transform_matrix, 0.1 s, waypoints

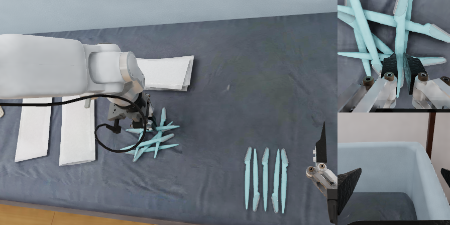R 373 -273 373, 100 3 3, 3 -100 -3, 97. L 507 172 26, 0 0 -100, 99 11 0, 10. Camera 149 -199 858, 41 34 -84, 16 -94 -30
right matrix: -0.027 0.026 0.999 0.373 -0.033 -0.999 0.025 -0.273 0.999 -0.033 0.028 0.373; gripper: 0.097
left matrix: -0.109 0.994 0.001 0.507 0.994 0.109 -0.003 0.172 -0.003 0.000 -1.000 0.026; gripper: 0.010

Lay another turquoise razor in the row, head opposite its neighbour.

left matrix: -0.109 0.994 -0.004 0.508 0.994 0.109 -0.008 0.173 -0.007 -0.004 -1.000 0.026; gripper: 0.000
